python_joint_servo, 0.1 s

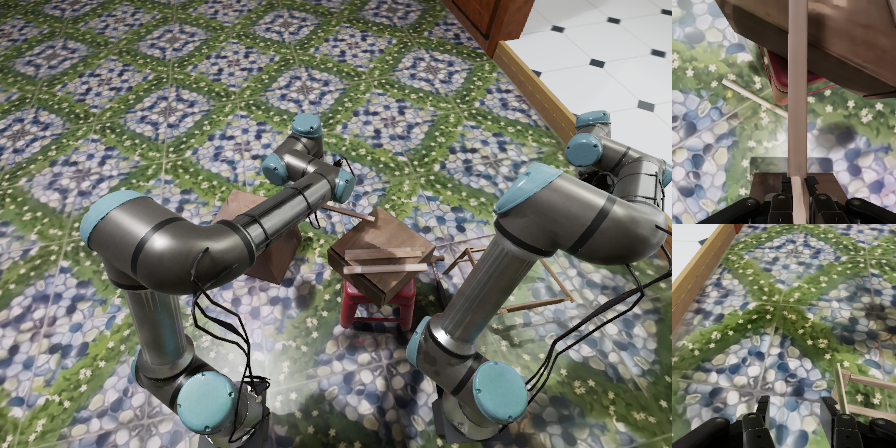R joints 47 -60 80 -94 -124 -57, 444 -740 436, -54 -26 -80, -36 93 -7, 45. L joints 56 -70 93 -112 -90 -102, 579 89 415, -1 1 -100, -94 35 1, 13. Camera -127 20 1312, 57 0 -82, -3 -100 -2
right.servo_j([0.827, -1.051, 1.391, -1.642, -2.167, -1.000])
right.gripper.move(0.045)
left.servo_j([0.986, -1.222, 1.618, -1.961, -1.569, -1.787])
left.gripper.move(0.013)

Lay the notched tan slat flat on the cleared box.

left.servo_j([0.814, -1.276, 1.721, -2.020, -1.571, -2.167])
left.gripper.move(0.000)
